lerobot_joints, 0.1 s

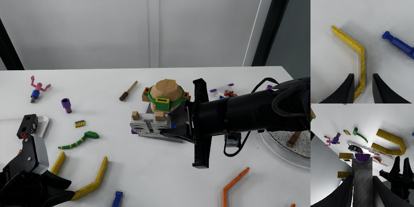R joints 20 87 -43 87 40 37, 289 -44 164, 30 79 -53, -92 10 -38, 20. L joints 6 87 -15 89 -41 -32, 222 171 47, 36 -60 -71, -86 -51 0, 21. Camera -2 -21 470, 76 1 -65, 0 -100 -1
{"right_j1.pos": 20.3, "right_j2.pos": 86.7, "right_j3.pos": -42.7, "right_j4.pos": 86.8, "right_j5.pos": 40.5, "right_j6.pos": 37.3, "right_grip.pos": 20, "left_j1.pos": 6.1, "left_j2.pos": 86.8, "left_j3.pos": -15.1, "left_j4.pos": 88.8, "left_j5.pos": -41.4, "left_j6.pos": -32.2, "left_grip.pos": 21}

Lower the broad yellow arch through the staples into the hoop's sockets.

{"right_j1.pos": 20.3, "right_j2.pos": 86.7, "right_j3.pos": -42.7, "right_j4.pos": 86.8, "right_j5.pos": 40.5, "right_j6.pos": 37.3, "right_grip.pos": 0, "left_j1.pos": 5.6, "left_j2.pos": 87.3, "left_j3.pos": -15.3, "left_j4.pos": 88.0, "left_j5.pos": -41.3, "left_j6.pos": -31.6, "left_grip.pos": 22}
